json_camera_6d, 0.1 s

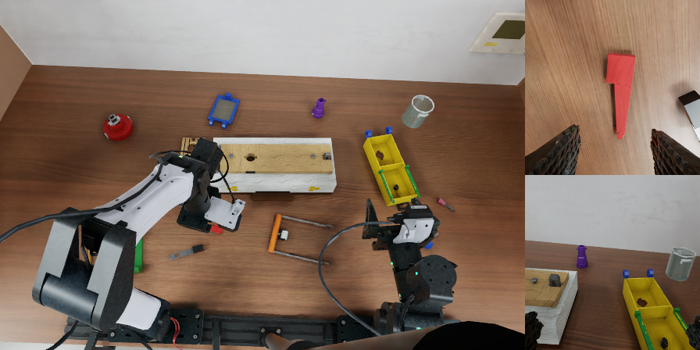R 271 62 705, -3 -86 52, 100 -5 -2, 89. L -139 106 818, 0 46 89, -25 86 -44, 43. Camera 836, 2 -45 -89
{"right": {"position": [0.271, 0.062, 0.705], "rotation": [-0.045, -0.515, -0.856, 0.999, -0.047, -0.024], "gripper": 0.089}, "left": {"position": [-0.139, 0.106, 0.818], "rotation": [0.968, 0.225, -0.113, -0.252, 0.861, -0.443], "gripper": 0.043}}

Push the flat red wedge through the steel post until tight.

{"right": {"position": [0.271, 0.062, 0.705], "rotation": [-0.045, -0.514, -0.856, 0.999, -0.048, -0.024], "gripper": 0.089}, "left": {"position": [-0.144, 0.110, 0.817], "rotation": [0.966, 0.237, -0.102, -0.257, 0.859, -0.443], "gripper": 0.042}}
